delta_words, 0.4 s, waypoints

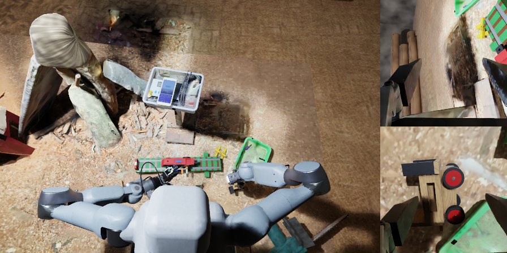R 298 1449 241, -2 100 0, -24 -1 97, 79. L -59 1263 277, 79 33 52, -18 93 -32, 69. Camera 1568, 0 92 40, 100 0 0

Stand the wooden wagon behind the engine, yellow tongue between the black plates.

R right 25 down 14 near 10 tipaway 1 ccw 1 tipright 2 open 1 L right 0 tipaway 0 open 1
